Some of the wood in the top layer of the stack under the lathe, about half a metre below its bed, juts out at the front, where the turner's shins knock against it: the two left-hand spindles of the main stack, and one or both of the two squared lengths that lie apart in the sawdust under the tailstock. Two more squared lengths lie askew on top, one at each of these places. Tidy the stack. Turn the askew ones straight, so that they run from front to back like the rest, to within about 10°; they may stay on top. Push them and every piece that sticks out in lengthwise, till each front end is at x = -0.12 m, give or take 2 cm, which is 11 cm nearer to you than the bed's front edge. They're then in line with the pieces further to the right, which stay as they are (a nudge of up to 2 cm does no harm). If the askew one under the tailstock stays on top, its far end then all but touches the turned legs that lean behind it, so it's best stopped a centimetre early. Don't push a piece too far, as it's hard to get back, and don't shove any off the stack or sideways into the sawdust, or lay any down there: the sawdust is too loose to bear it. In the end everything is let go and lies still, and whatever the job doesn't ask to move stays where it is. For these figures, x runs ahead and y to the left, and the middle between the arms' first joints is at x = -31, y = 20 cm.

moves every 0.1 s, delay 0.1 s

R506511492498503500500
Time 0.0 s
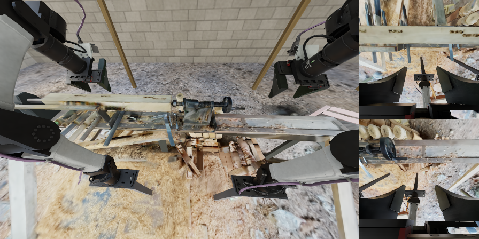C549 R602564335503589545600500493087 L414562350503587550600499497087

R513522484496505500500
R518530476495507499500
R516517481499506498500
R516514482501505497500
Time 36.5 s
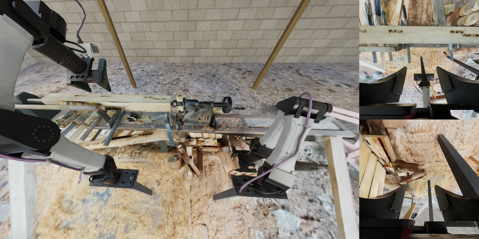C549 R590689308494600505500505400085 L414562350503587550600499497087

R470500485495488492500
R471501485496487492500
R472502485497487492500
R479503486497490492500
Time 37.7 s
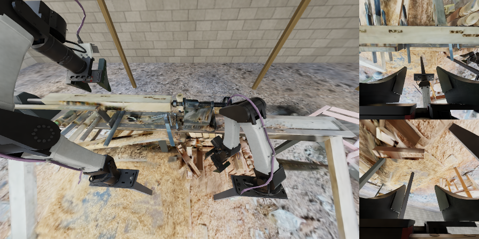C549 R551689307487599507553513416085 L414562350503587550600499497087

R494524488505480490500
R491525493508478490500
R495526499510477490500
R499527502512476489500
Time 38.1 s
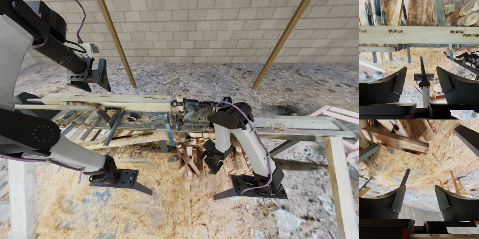C549 R540693304484598507569516429085 L414562350503587550600499497087

R503528505513475489500
R506529506513474488500
R509529510514474488500
R511529512515473487500
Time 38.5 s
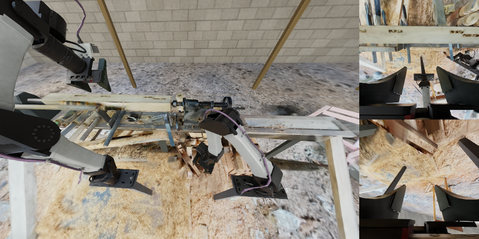C549 R531699305481597512585523453085 L414562350503587550600499497087

R513529513515473487500
R515530514515472486500
R517530516516472486500
R519530518516472486500
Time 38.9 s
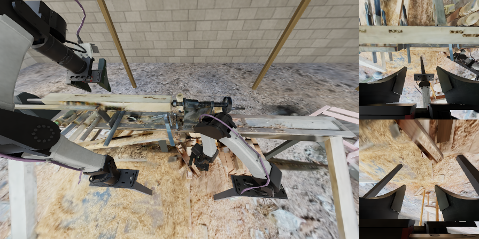C549 R525705309478596517594525479085 L414562350503587550600499497087

R521531519516472486500
R521531520517472485500
R521531520517472485500
R521530520518472485500
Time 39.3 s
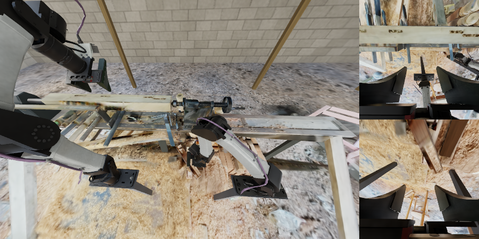C549 R523710312475595520597524504085 L414562350503587550600499497087

R522529520517474485500
R523527519516477485500
R524524517515481486500
R526520513513487487500
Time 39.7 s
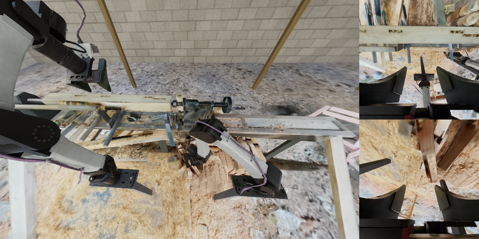C549 R520715317473593524593519533085 L414562350503587550600499497087

R527519511512490487500
R527519510511491487500
R525519512511491488500
R525519512511491488500
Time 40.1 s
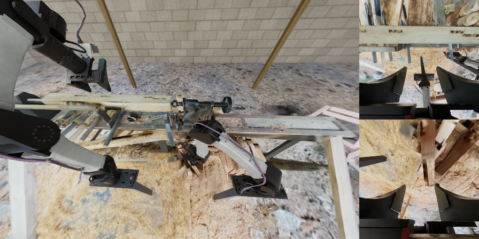C549 R520717319472592526589515543085 L414562350503587550600499497087

R525520512512491488500
R526519510511493488500
R527516508509495488500
R528514507508498489500
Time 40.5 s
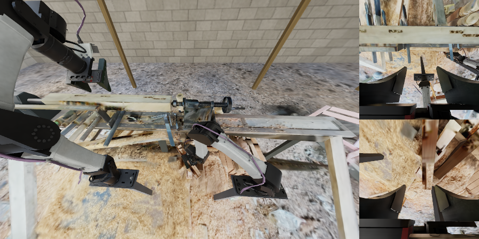C549 R519719320471592527585512551085 L414562350503587550600499497087

R528513507508500490500
R528513506507501490500
R528513506507501490500
R526511505506501490500
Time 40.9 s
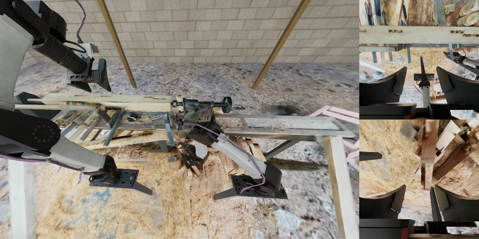C549 R521721320473592528584509553085 L414562350503587550600499497087

R519506507506502493500
R511501508505502496500
R506499506504502498500
R506500503
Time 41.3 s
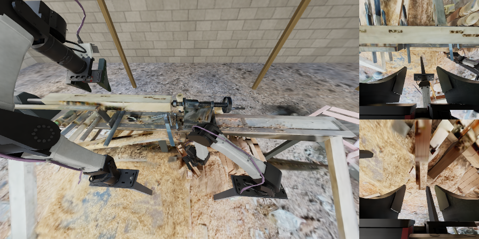C549 R524722322477592533584502554085 L414562350503587550600499497087

R505500500
R504501498
R503501498
R502501498
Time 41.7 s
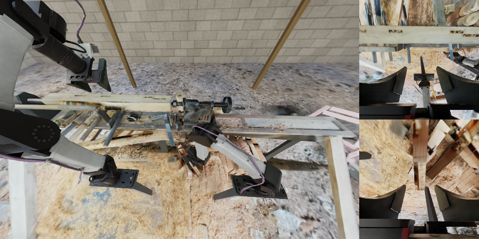C549 R525722322478591534585500553085 L414562350503587550600499497087

R501501499
R501501499
hold
hold
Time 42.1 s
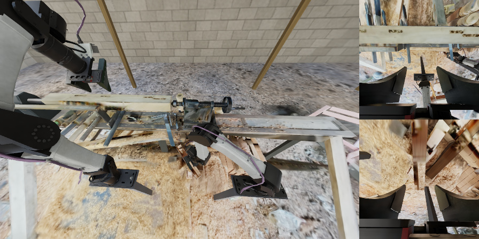C549 R526722322479592534585500553085 L414562350503587550600499497087

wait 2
R495512505
R491525512
R489528514
R489530515
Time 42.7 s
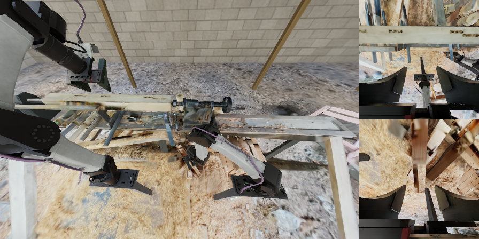C549 R524727324478591535586500552085 L414562350503587550600499497087

R490532514498498498500
R491527511497497498500
R494528508497497498500
R495531507496497497500
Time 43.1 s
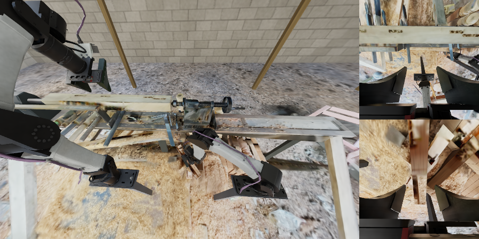C549 R521738331478591536586500551085 L414562350503587550600499497087

R492536509497497498500
R493537508497497498500
R494533506496498498500
R495529505496498498500
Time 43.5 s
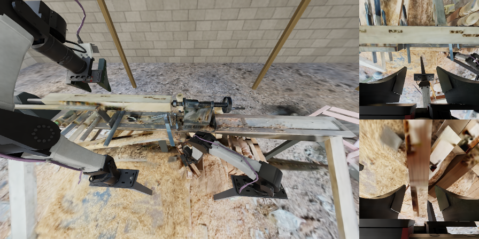C549 R518750335478590537586500551085 L414562350503587550600499497087

R496518502496497498500
R497513501496497498500
R496511500497497498500
R495509501497497499460
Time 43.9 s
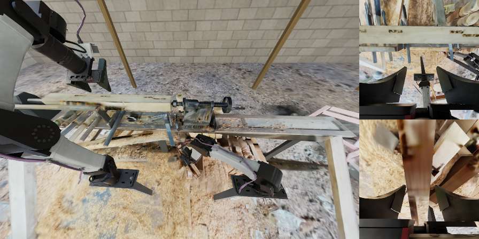C549 R517755337479591536586499551085 L414562350503587550600499497087

R497505498497498499460
R499502497497498499460
R499501497497498499460
R499501497497498499460
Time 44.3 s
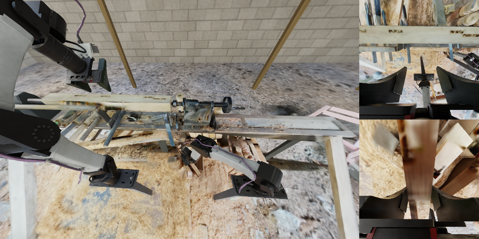C549 R516757337479591536586500551059 L414562350503587550600499497087

R499501497497498499460
R497495500498498499490
R494490502
R494485503
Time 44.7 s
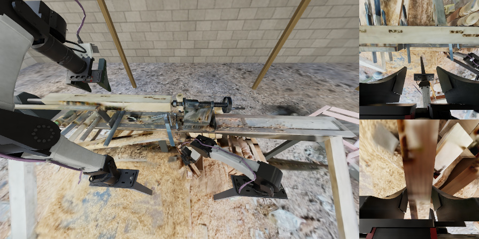C549 R516757337479591536586500551059 L414562350503587550600499497087

R494480503
R493480504
R487481509
R482481514
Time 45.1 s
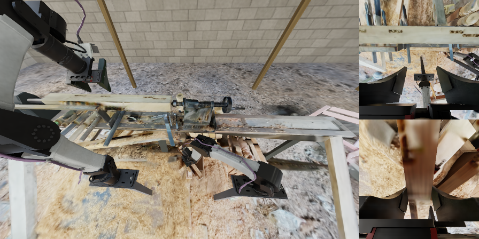C549 R520756334481592533586499552059 L414562350503587550600499497087

R482481514501499503490
R482481514
R482481514
R481481515501499503490
R480483517502499504490
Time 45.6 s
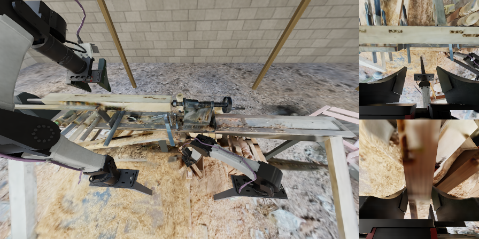C549 R521756333483594530585498552059 L414562350503587550600499497087

R480485518504499504490
R481487518505500505490
R485490515505500504490
R490495510504500503490
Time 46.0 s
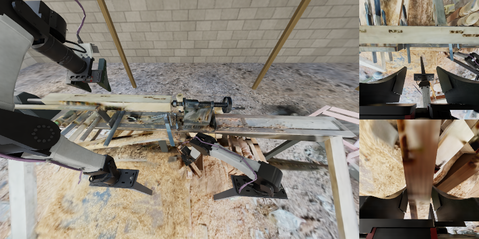C549 R517752336481593530585500553059 L414562350503587550600499497087

R494499506503500502490
R497501503
R498501503
R498501503
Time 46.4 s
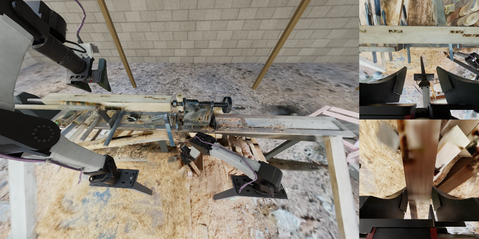C549 R516752336480593531585501553059 L414562350503587550600499497087

R498501502
hold
hold
hold
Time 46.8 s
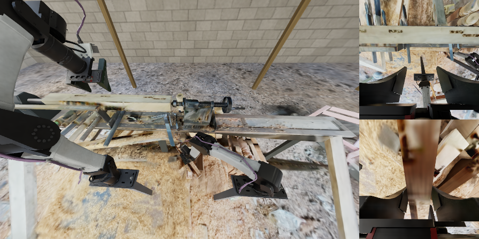C549 R515751337479592532585501553059 L414562350503587550600499497087

R502502499
R503502498
R504503498
R504503498
R505503500500507499490
R507503502500514499490
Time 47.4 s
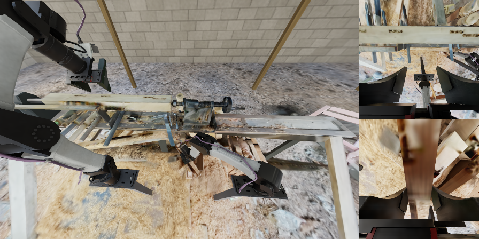C549 R515751338479592533585501553059 L414562350503587550600499497087

R509504504499520499490
R511505504498525499490
R515507501497527499490
R519510499496528498490
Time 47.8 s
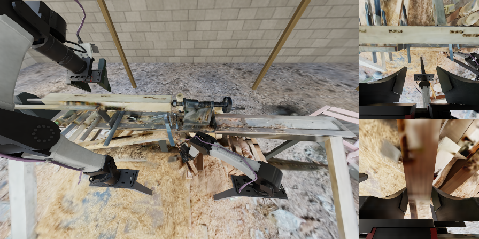C549 R513750343482590539593502537059 L414562350503587550600499497087

R524513496495529497490
R527515496495529496490
R529517495495530496490
R530519493495529495490
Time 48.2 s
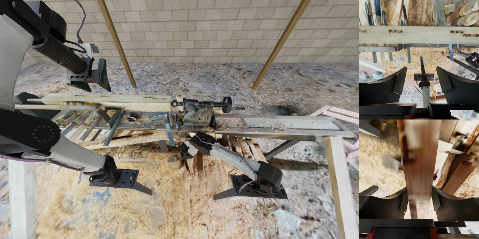C549 R513750346490590542599504515059 L414562350503587550600499497087

R529518490495523495490
R527519487495516494490
R526519485495510494490
R524519486495507494490
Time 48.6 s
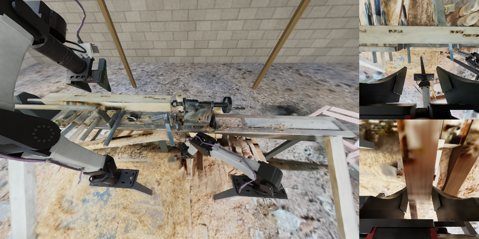C549 R514752347496590543600505500059 L414562350503587550600499497087

R523518486495506494490
R522517487496506494490
R521515488496505495490
R521513488496505495490
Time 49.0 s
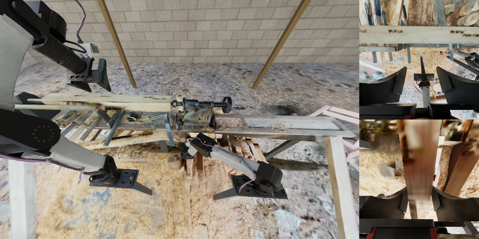C549 R515754346496591542600505499059 L414562350503587550600499497087

R521512488496505495490
R521511488496505495490
R521511488496504495490
R521511488496504495490
R520510489496504495490
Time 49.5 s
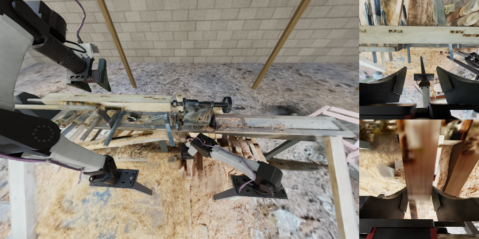C549 R516755346498591541600504497059 L414562350503587550600499497087

R516508490497503495490
R510505494498502497490
R505502497
R504502497
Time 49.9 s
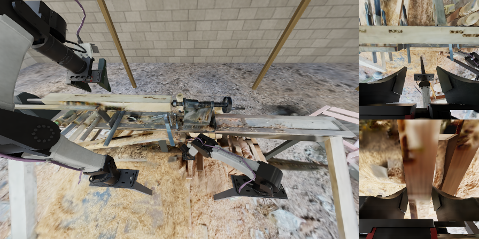C549 R519757344501592539600501494059 L414562350503587550600499497087

R503502497
R503502497500500499529
R503502497500500499530
R503502497500500499526
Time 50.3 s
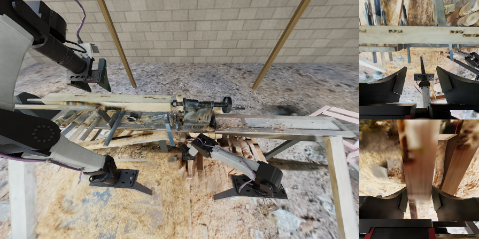C549 R520756345503591541600500494086 L414562350503587550600499497087

R501502495
R500503494
R500503494
R500502494
R500485494
R501468495
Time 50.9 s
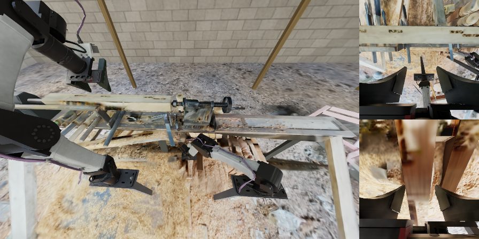C549 R521757344503591541600499493087 L414562350503587550600499497087

R496450495498498500500
R483436504499496502500
R476447496498491503500
R476464482495488502500
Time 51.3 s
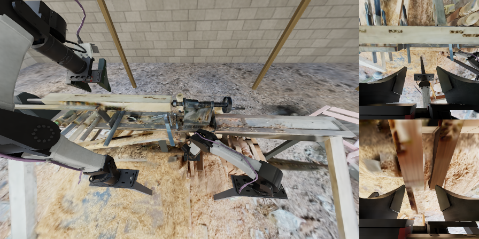C549 R525743340507593536600495493088 L414562350503587550600499497087

R480481468492485500500
R487490454489482498500
R490491451487482498500
R489488456488483498500
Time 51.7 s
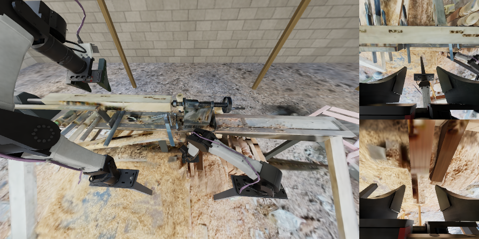C549 R523742328504595530600493506088 L414562350503587550600499497087

R485485459488482499500
R484484458487482499500
R486485458487482499500
R489486454486482499500
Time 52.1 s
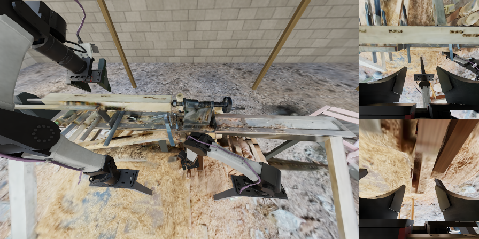C549 R520741317502597523598493519088 L414562350503587550600499497087

R492486451486482499500
R493486452486482499500
R491486451486482499500
R490486451485482500500
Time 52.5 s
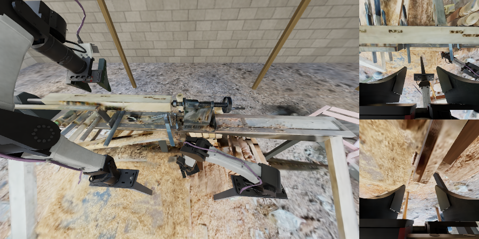C549 R520741303502599513594494534088 L414562350503587550600499497087

R490485453485483500500
R493485466488463499500
R495486480492444498500
R495486490494428498500
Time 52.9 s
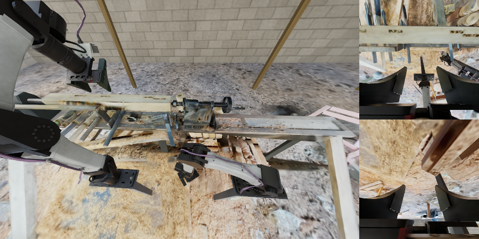C549 R519741291501600504579497561088 L414562350503587550600499497087

R493486496495419498500
R491487498496415499500
R491487499496413499500
R491488499496412498500
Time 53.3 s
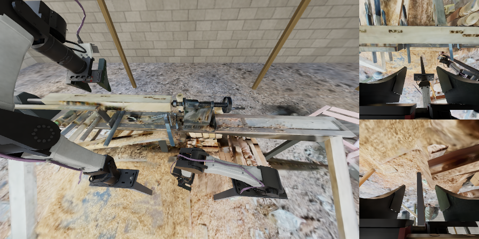C549 R519741290501600503515497599088 L414562350503587550600499497087

R492488499496412498500
R491488499496411499500
R489489499496411500500
R483504499497428503480
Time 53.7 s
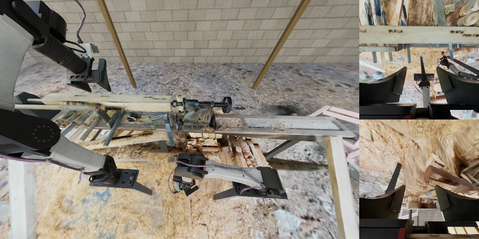C549 R522740290505600503438501579088 L414562350503587550600499497087

R479518498499445505480
R480532497500459507469
R493543494501466504480
R505543493502471501468
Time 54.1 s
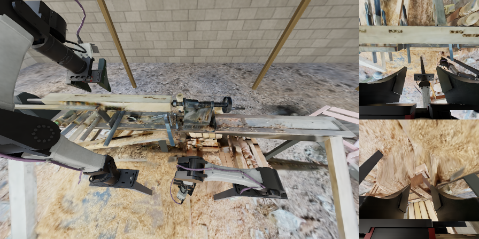C549 R515748291496600505410494544049 L414562350503587550600499497087

R505537493502475500480
R499528495502479502488
R494516497502484502500
R495512498502487502481
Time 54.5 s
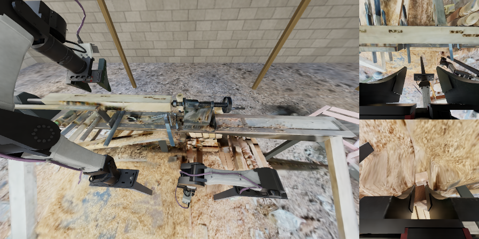C549 R517758289494600506404493527029 L414562350503587550600499497087

R497512497501488501481
R500514497501488500488
R504513496501489499500
R505512495501490498500
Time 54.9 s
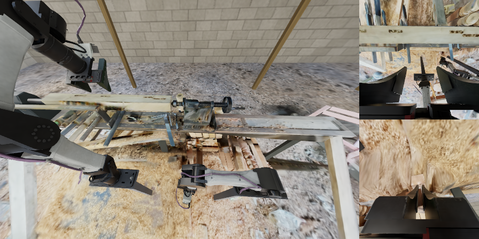C549 R516762290491599507403490521009 L414562350503587550600499497087

R504511495501490499500
R502510496501490499500
R503510496501491499500
R503507496501492499500
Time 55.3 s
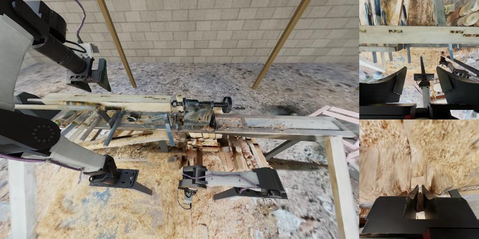C549 R516764290490599508402489516009 L414562350503587550600499497087

R503504496500493498500
R503502496500494498500
R502502496500495498500
R503502496500496498500
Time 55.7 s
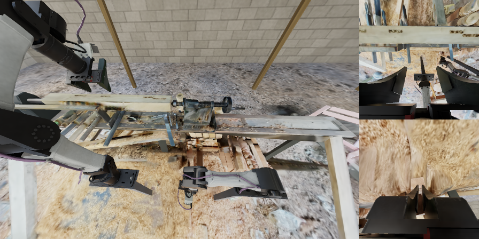C549 R516765290490599508402489514009 L414562350503587550600499497087

R504502496500496498500
R506502496500496498500
R506502497500497498500
R505501498
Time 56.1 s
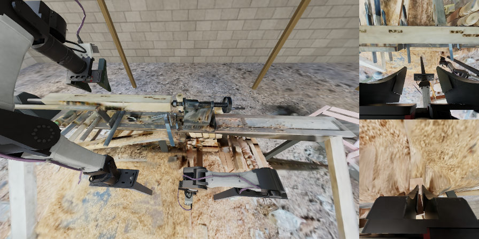C549 R516766289490599508401489510009 L414562350503587550600499497087

R504500499
R503500500
R503500500
R503500500
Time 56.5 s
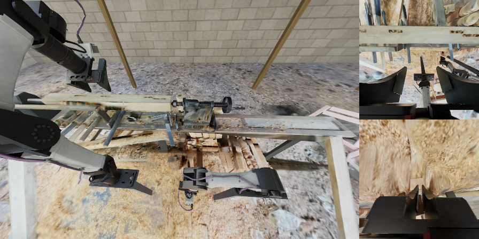C549 R516766289490599508401489509009 L414562350503587550600499497087

R503500500
R503500500
R503500500
R502500500
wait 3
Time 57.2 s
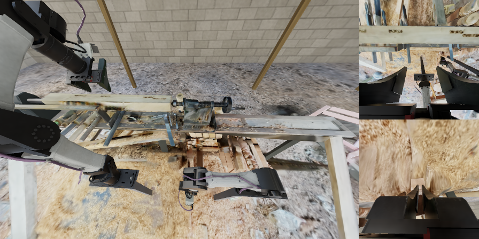C549 R517766289491599508401490509009 L414562350503587550600499497087

hold
R503500510497501500500
R505501520495500501500
R507502528494500501500
R504502531493499502500
R500501528493497503500
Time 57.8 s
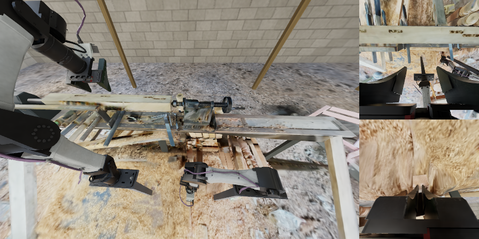C549 R520766296492600504401491512009 L414562350503587550600499497087

R496500531496497503500
R493499525499498502500
R490498529
R488497529502500503500
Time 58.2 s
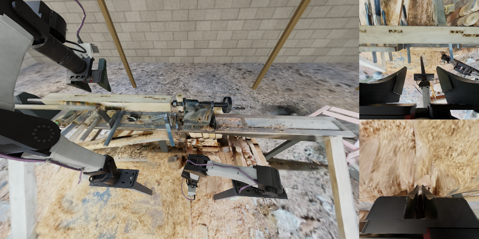C549 R522767301493600498401493509009 L414562350503587550600499497087

R489497531503500503500
R489497529504501504500
R488496529504502504500
R488496527504502504500
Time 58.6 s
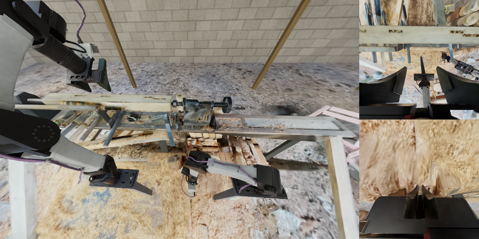C549 R522767304493600497401493508009 L414562350503587550600499497087

R488496528504502504500
R488496529505502504500
R487496530505502504500
R487496530505502504500
